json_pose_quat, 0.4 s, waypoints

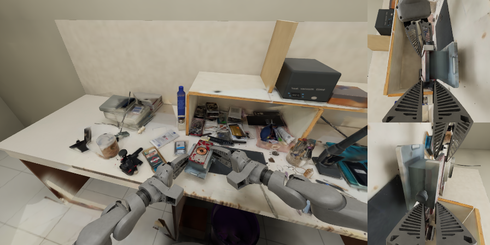R 543 -118 102, 76 59 -28, 13 28 95, 26. L 495 15 103, 80 -58 -17, -16 8 -98, 24. Base. Camera 52 25 633, 81 0 -59, 0 -100 0
{"right": {"position": [0.543, -0.118, 0.102], "rotation": [0.301, 0.299, 0.742, 0.519], "gripper": 0.026}, "left": {"position": [0.495, 0.015, 0.103], "rotation": [0.283, -0.361, 0.676, -0.577], "gripper": 0.024}, "base": [0.000, 0.000, 0.000]}

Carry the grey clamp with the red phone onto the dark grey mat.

{"right": {"position": [0.574, -0.169, 0.100], "rotation": [0.260, 0.237, 0.764, 0.541], "gripper": 0.013}, "left": {"position": [0.505, -0.046, 0.101], "rotation": [0.328, -0.413, 0.644, -0.554], "gripper": 0.014}}
